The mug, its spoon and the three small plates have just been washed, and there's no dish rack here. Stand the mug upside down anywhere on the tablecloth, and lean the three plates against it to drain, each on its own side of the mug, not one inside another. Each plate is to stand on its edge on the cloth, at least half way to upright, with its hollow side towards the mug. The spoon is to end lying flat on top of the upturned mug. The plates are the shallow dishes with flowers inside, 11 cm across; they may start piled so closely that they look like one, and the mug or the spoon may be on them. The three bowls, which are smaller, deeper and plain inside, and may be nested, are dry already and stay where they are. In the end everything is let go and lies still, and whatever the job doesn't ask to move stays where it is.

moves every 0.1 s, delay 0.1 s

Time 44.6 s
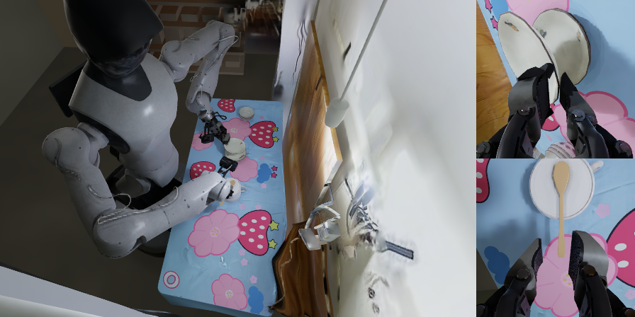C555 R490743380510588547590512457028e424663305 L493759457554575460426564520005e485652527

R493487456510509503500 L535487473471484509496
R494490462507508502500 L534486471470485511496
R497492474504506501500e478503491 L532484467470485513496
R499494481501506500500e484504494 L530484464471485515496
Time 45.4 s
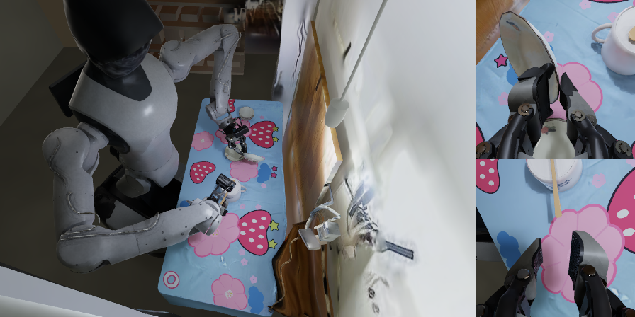C555 R486736363514580558583522449028e408663297 L515747428550551430417504444005e490654523

L512481452476485526496e510517488
L509482453476484528496
L503483452478483528496
L499484453481483529496
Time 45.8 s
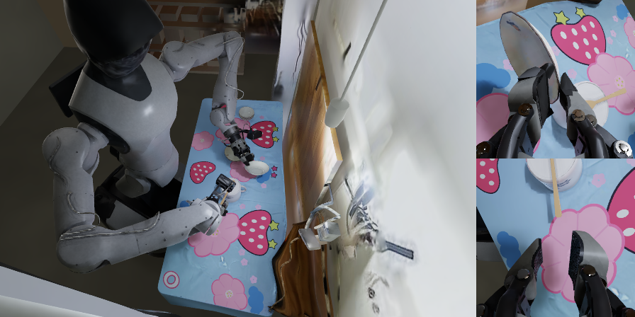C555 R486736362514580558583522449028e408663297 L519740409549546426443452433005e495660516

L492485454482482530496
L490485456484480529496
L484489460487479529496
L481490462488478528496e502537471
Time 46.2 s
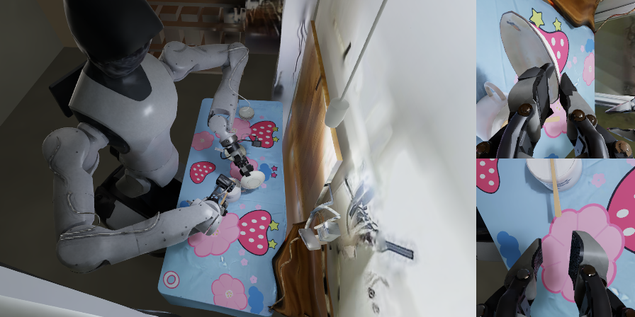C555 R486736362514580558583522449028e408663297 L517736392550551430492422438005e500669506

L480502468491479525496e497542470
L480513474493480523496
L488523487497489513496
L495527495499498503496
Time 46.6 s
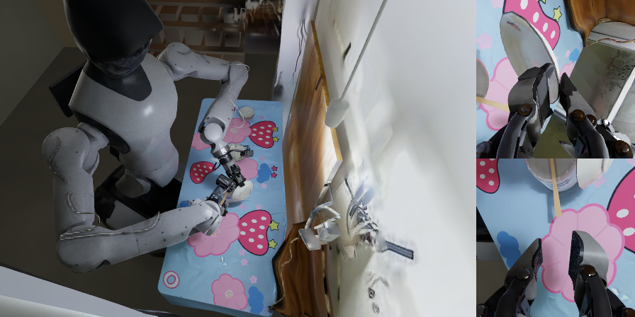C555 R486736362514580558583522449028e408663297 L510738381551560438536420452005e500683495

L499524501
L497517500
L499507499
L499503499
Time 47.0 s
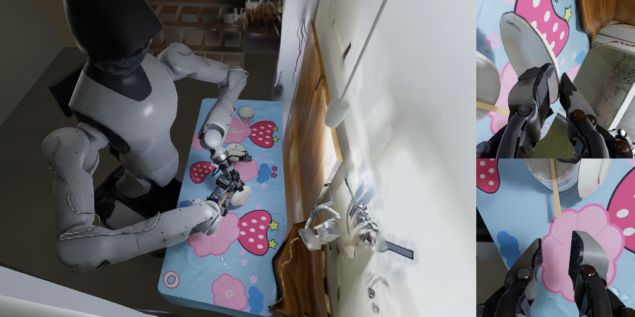C555 R486736362514580558583522449028e408663297 L509746380551561439538421452005e499687493

hold
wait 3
L501505497500500501496
L504509495501500502496
L505513494
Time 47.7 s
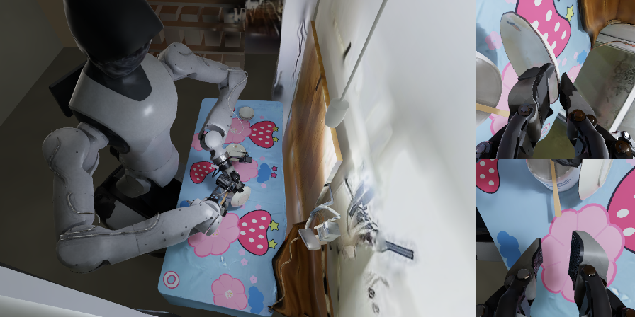C555 R486736362514580558583522449028e408663297 L509748379550562439538421452005e499687492

L507514493501500501496
L504512495
L502509498
L500506499
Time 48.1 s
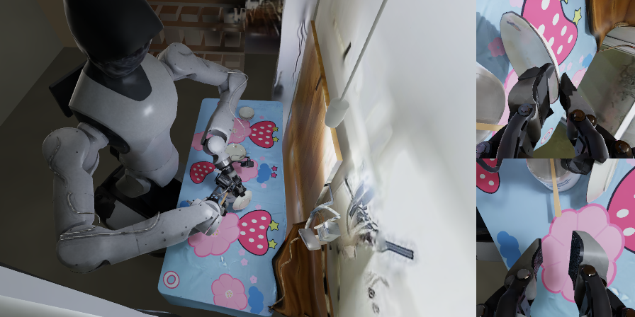C555 R486736362514580558583522449028e408663297 L511753377549563440539422451005e499689489

L500504501
hold
hold
hold
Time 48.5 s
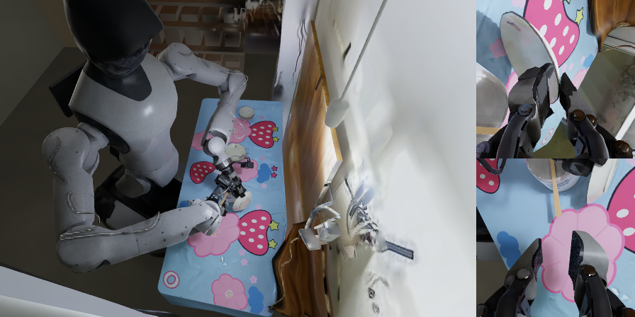C555 R486736362514580558583522449028e408663297 L511754377549563440539422451005e498689489

hold
L500501500501499500514
L500501500501499500510
L499500500500500500507
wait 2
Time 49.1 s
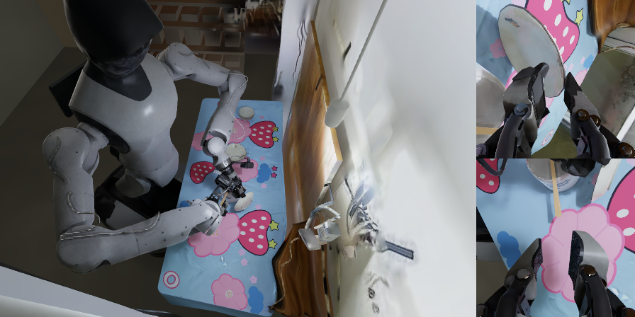C555 R486736362514580558583522449028e408663297 L511754377550563440539422451015e498689489

hold
L498503502
L496504504
L493506508
L490508511
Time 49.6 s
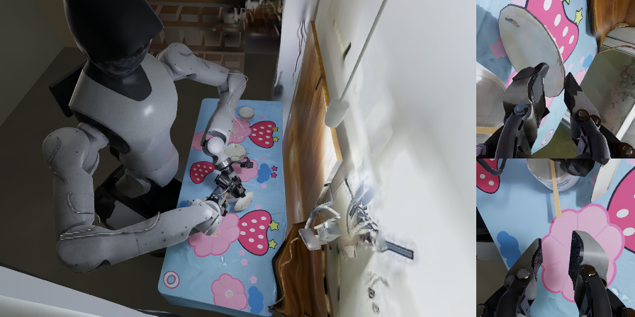C555 R486736362514580558583522449028e408663297 L511754378550562440539422452015e498690489

L489509513
L489509515
L488505515
L489498513
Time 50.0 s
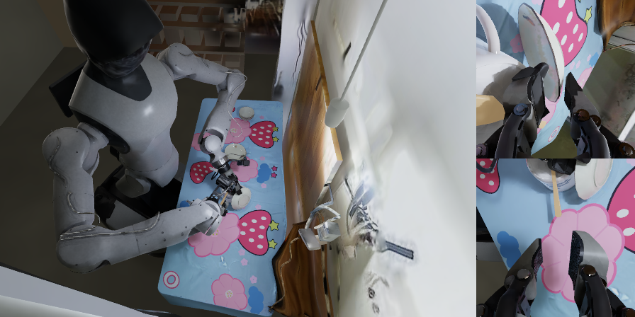C555 R486736362514580558583522449028e408663297 L507757383549563440539422451015e497689493

L488493514
L488489515
L488480514
L488473513
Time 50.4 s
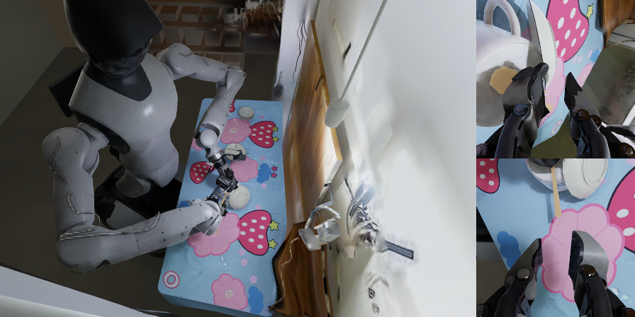C555 R486736362514580558583522449028e408663297 L502753389550563440539422451015e496687497

L490474511e495493515
L493478508e495495513
L496485506
L497490504
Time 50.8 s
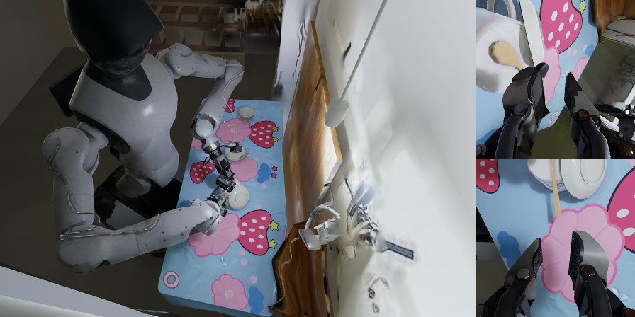C555 R486736362514580558583522449028e408663297 L498744393549563440539422451015e495684503

L499495502
hold
hold
hold
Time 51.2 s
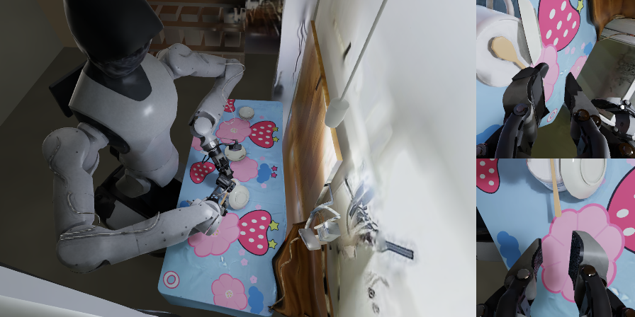C555 R486736362514580558583522449028e408663297 L498742393549563440539422451015e495683504

L502502508502508495500
L503505514505516490500
L506509529511523483500
L506509536513529477500
L507511542517529475495
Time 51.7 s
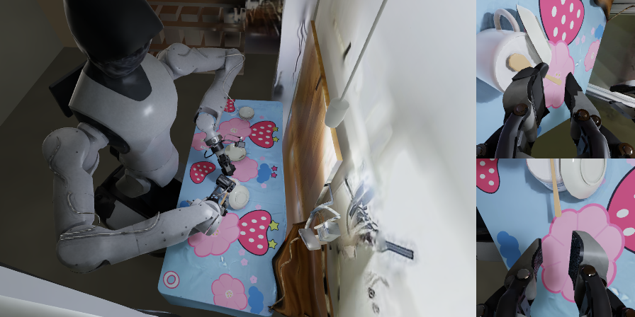C555 R486736362514580558583522449028e408663297 L498743400543560432507423437015e494673512

L507512543519527474495
L507510540519526474500
L506511540521526474500
L506510537521526474500
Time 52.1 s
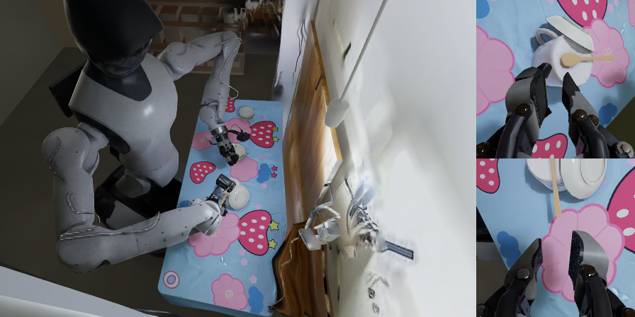C555 R486736362514580558583522449028e408663297 L500747417538562431451450428010e490659522

L506510536521526475500
L505511534522525475500
L506511533523525475500
L504511530523525476500
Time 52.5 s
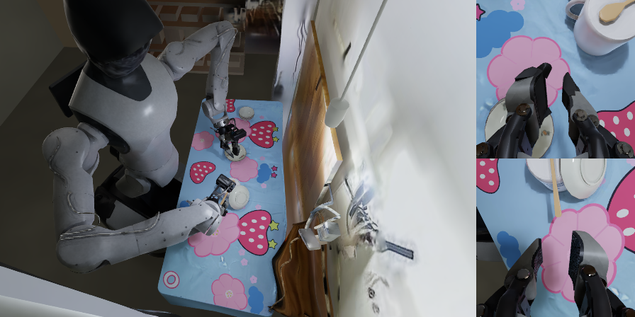C555 R486736362514580558583522449028e408663297 L502751431537569437415498448010e485652527

L504512529522525476500
L502513527523525477490
L502514527524525477490
L501514523524526478500
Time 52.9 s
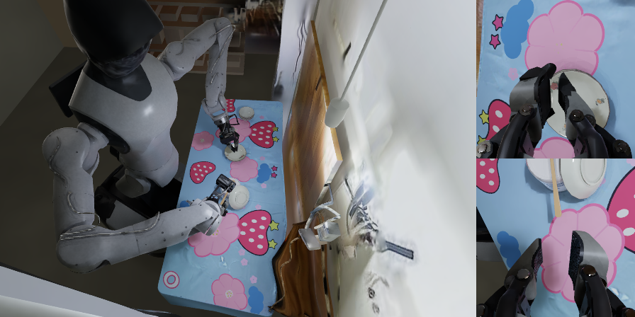C555 R486736362514580558583522449028e408663297 L504756442541574447410543491001e483649528

L501515523524525479500
L500513518520521482500
L500512515517518485500
L499509509512513490500
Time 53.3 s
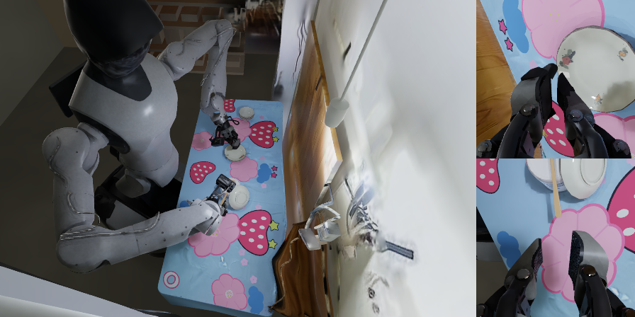C555 R486736362514580558583522449028e408663297 L505761450547576456432563537000e483650528

L499506507508507494500
L499503503504503498500
L499502502
hold
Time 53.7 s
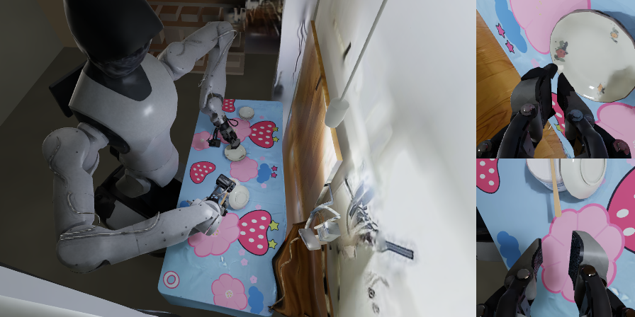C555 R486736362514580558583522449028e408663297 L505763452549577459441564549000e484652527

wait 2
L508504494
L516508487
L528510476499501498500
L534513471
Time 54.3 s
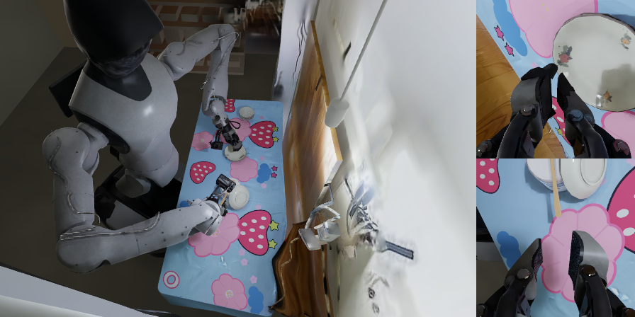C555 R486736362514580558583522449028e408663297 L509765449548577459441563550000e487655525

L527515476
L518517483
L506517495
L499514501
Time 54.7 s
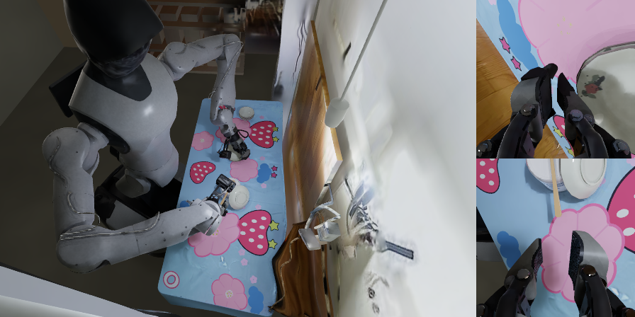C555 R486736362514580558583522449028e408663297 L518772441549576458442565549000e492662519

L492509507
L488504508
L487503510
L487504510
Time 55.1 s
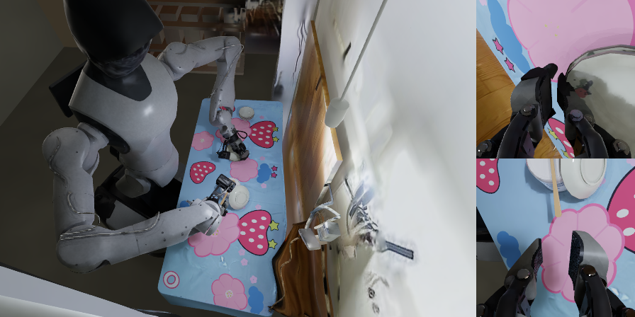C555 R486736362514580558583522449028e408663297 L516774443550576458442565549000e492664518

L486506512
L485506513
L485495513
L488480510
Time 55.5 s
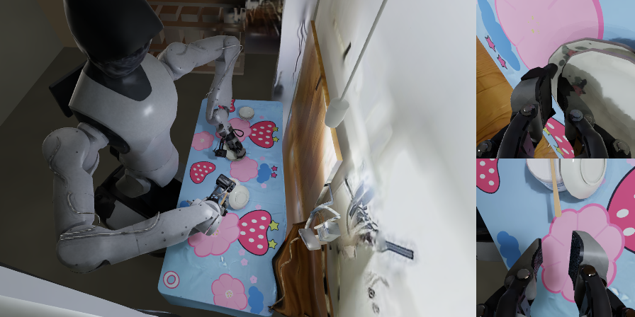C555 R486736362514580558583522449028e408663297 L511775447550576458442565549000e491662520

L480473516500500500514
L471471525500500500505
L462479533501500502509
L460484534501499502506
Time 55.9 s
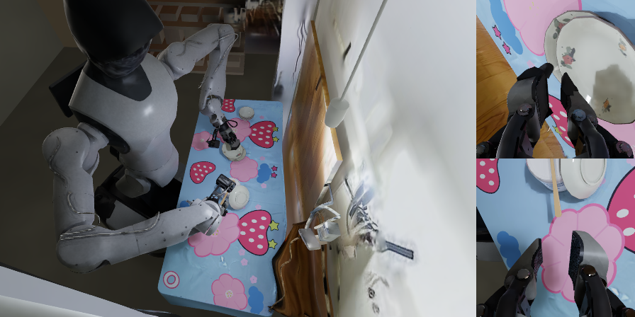C555 R486736362514580558583522449028e408663297 L502764455549576458443565550007e484653527

L463493530502499502517
L468500526502500502512
L478501518501500501512
L485502514501500501506
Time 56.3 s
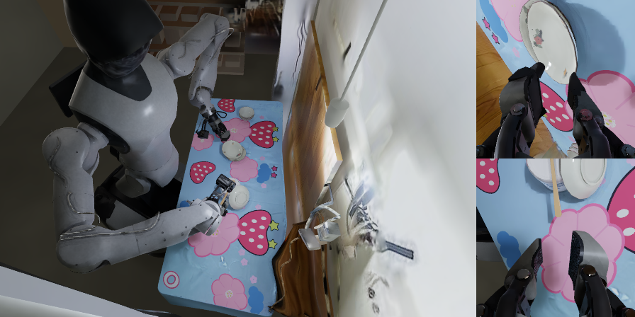C555 R486736362514580558583522449028e408663297 L489761465548577459441564550024e479646530

L493501507
L497501503
hold
hold
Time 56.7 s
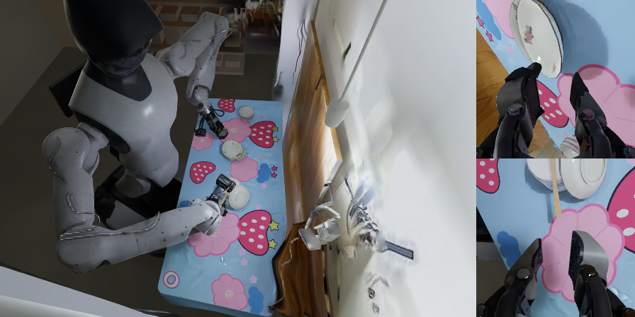C555 R486736362514580558583522449028e408663297 L487762468548578459441563550028e479645531

L501507498502500504500
L502514496503499508500
L508515491501499505500
L510516490500500503500
L508514492
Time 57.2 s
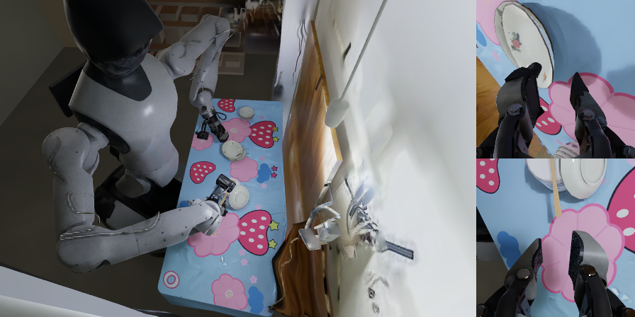C555 R486736362514580558583522449028e408663297 L487767467541583462435556552028e481648530

L508509493
L504506495
L504504497
L503502499500500499473
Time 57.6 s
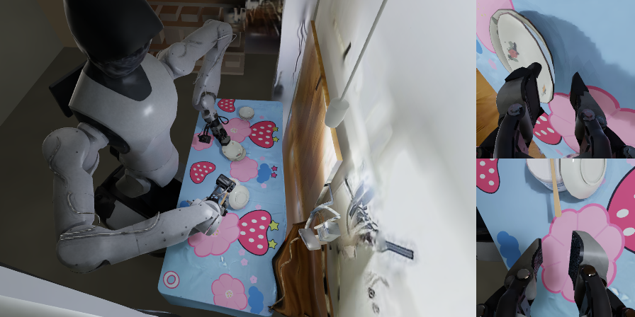C555 R486736362514580558583522449028e408663297 L489771464540583462435555552028e483652528

L502501499500500499473
L501500499500500500486
hold
hold
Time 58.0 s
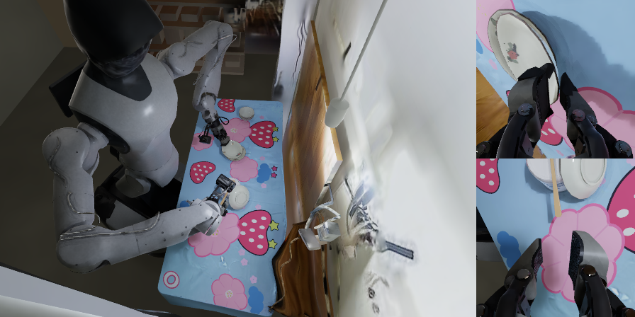C555 R486736362514580558583522449028e408663297 L490771464541583462435556552005e483652528

hold
L500489500
L500478500
L501472498
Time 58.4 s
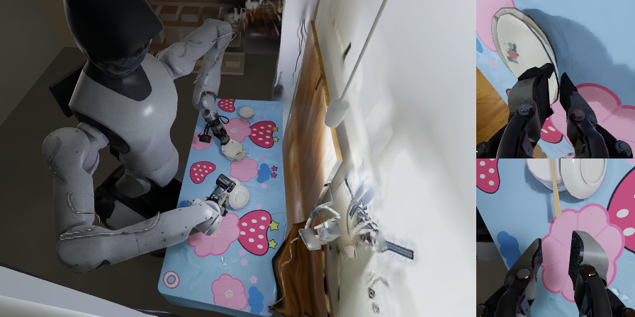C555 R486736362514580558583522449028e408663297 L489769465540584463435555552005e482650529

L502471497
L502482498
L502493498
L501498498
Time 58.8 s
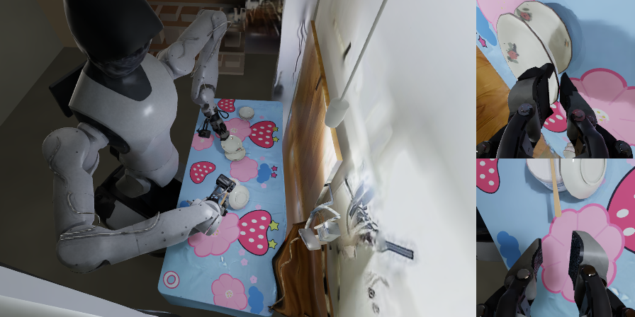C555 R486736362514580558583522449028e408663297 L490761465540584463435555552005e477642531

L501498498
L501498498
L501499498
L501499498
L501499498
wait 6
R496494485499502498500 L500497492497497506496
R493488470497503495500 L500494484495495513496
R491484463497505495500 L503486471492493520496
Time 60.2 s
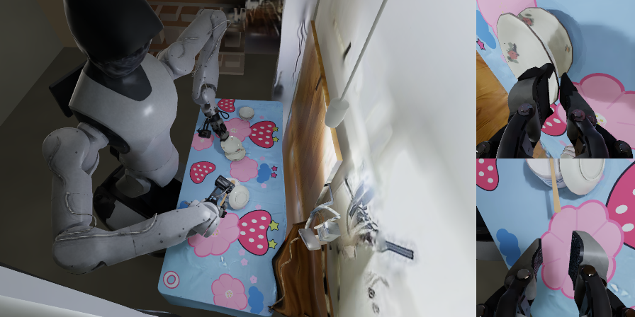C555 R485735359516581557582520447028e405662296 L489760462535585461429551549005e476641532

R490482464499507496500 L505480462491491526496
R494489478499504498500 L507472454492492526496
R498496492 L507469451493494526496
L504465447494496526496
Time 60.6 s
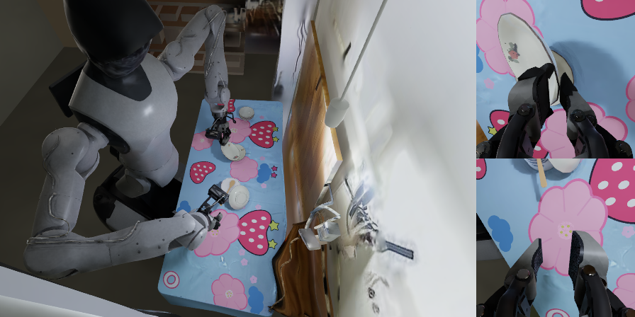C555 R482731347523581553580516441028e394660293 L487752447504590456409521536005e476641531

L504464448497497525496
L502464447501499525496
L501465446503500525496
L499468445506501525496
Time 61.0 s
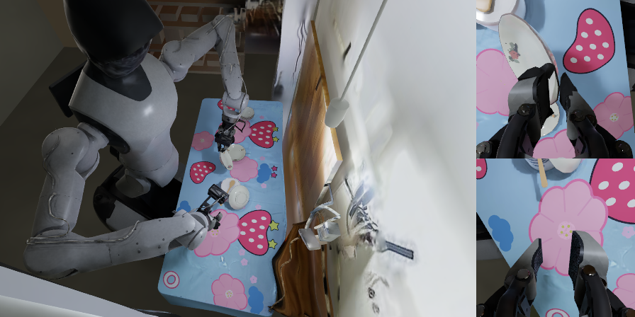C555 R482730347523581553580516442028e394660293 L485738427469584455407482531005e489650523

L497472448510502525496
L495480451514502523496e540532437
L495488455517502521496e532529432
L491500461519500521497
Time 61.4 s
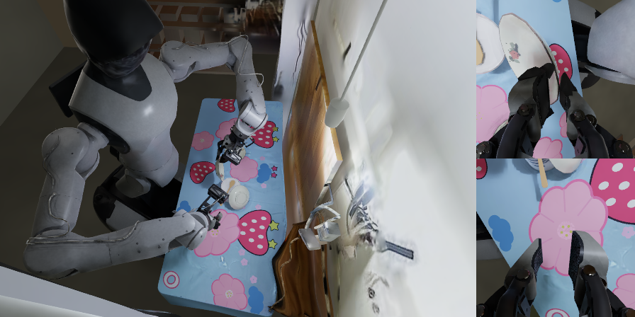C555 R482730348523581553580516442028e394659293 L482728407439574472421445525005e506662500

L491510467523500519497
L492527477522499515497
L494539483520498511497
L497540494512499506497e499509462
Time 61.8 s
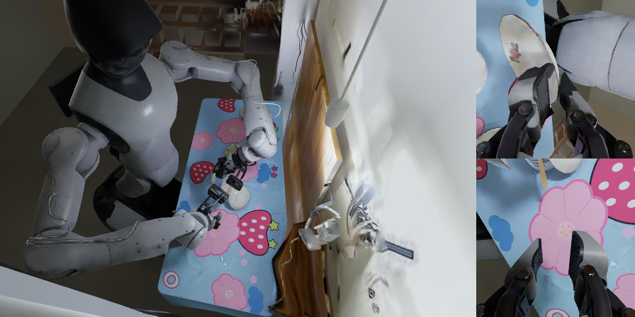C555 R482730348523581554580516442028e394659293 L479734395423563492437423504005e512670474

L499534498504500502497e499502477
L503523501
L501515500
L500508500
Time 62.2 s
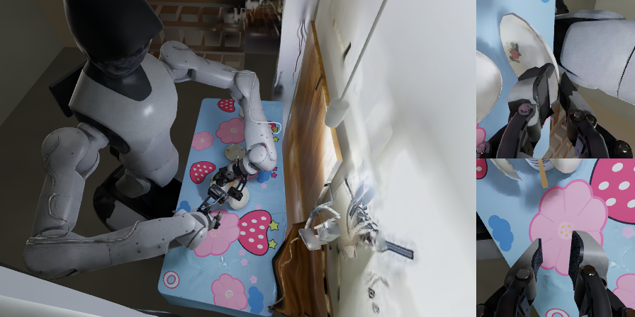C555 R482730348523581554580516442028e394659293 L478746394421561497439420498005e511673464

L500504501e502496497
Le502495498
hold
hold
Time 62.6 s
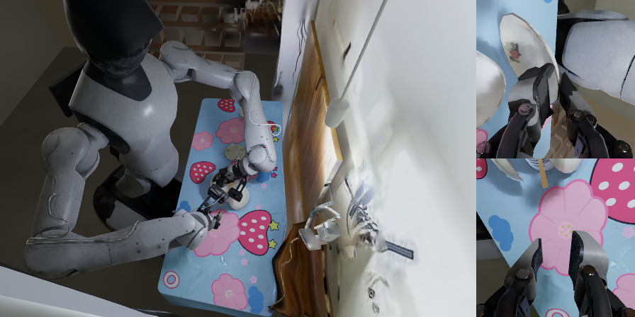C555 R482730348523581554580516442028e394659293 L478747394420561497439420498005e512673463

hold
L497504500499499500497
L493508500498498499497
L490512502
L489514503499499499497e501498501
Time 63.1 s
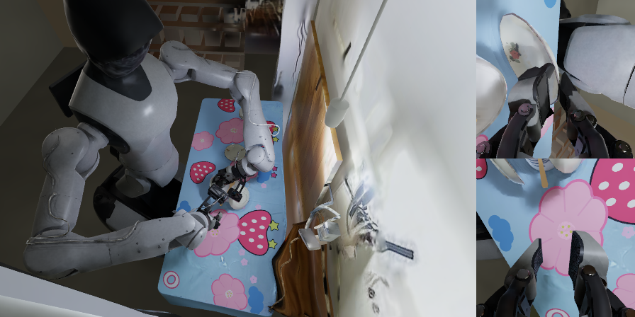C555 R482730348523581554580516442028e394659293 L477749394421561494439421498005e511673464

L493512502e501496498
L498509503
L500505500
L499504500
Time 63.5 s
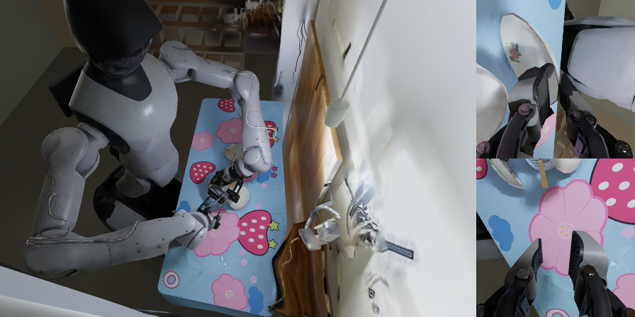C555 R482730348523581554580516442028e394659293 L475753394422562493438422499005e512673464

L499503501
hold
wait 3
L500501501500500500514
L500501501500500500511
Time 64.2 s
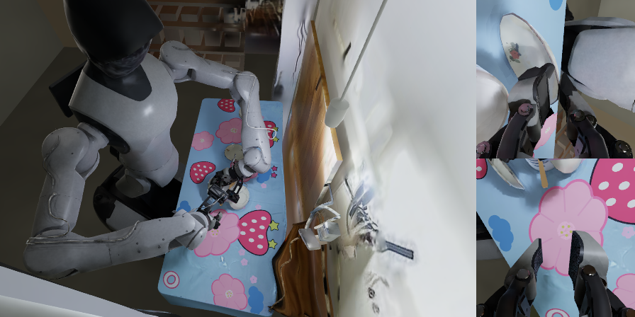C555 R482730348523581554580516442028e394659293 L475754394422562493438422499006e511673464

L500501501500500500507
hold
hold
hold
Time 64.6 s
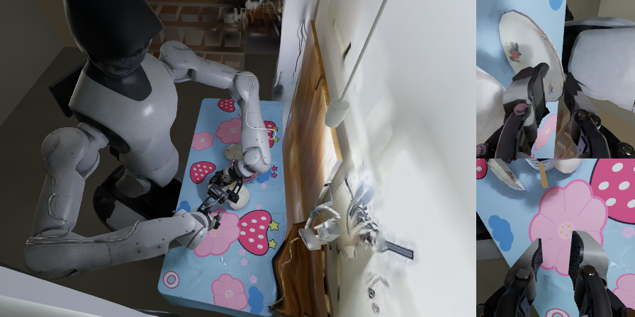C555 R482730348523581554580516442028e394659293 L474754394422562493438421499015e511673464

L504501500
L507503500
L510505501
L511505500
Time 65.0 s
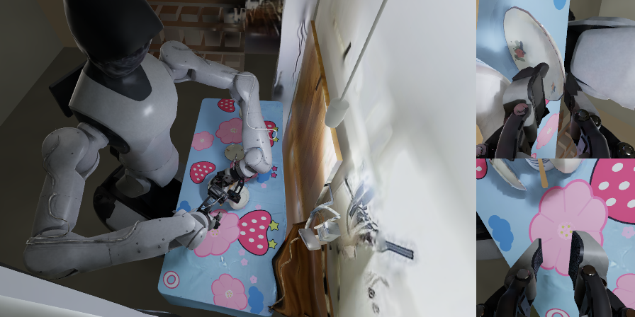C555 R482730348523581554580516442028e394659293 L477755394422562493438422499015e511673463

L513504500
L513502499e501494490
L515499499e502492490
L518498500
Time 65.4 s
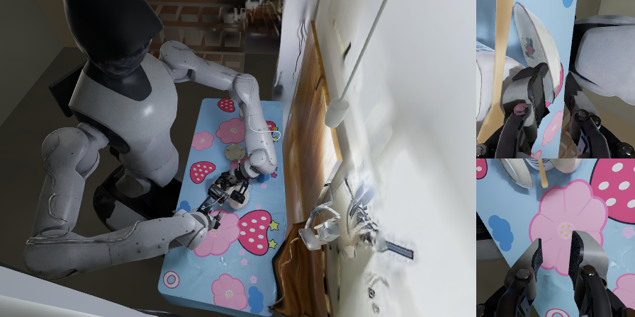C555 R482730348523581554580516442028e394659293 L481757395421561493438421499015e511673460

L519492501
L519487500
L519478498
L519471498
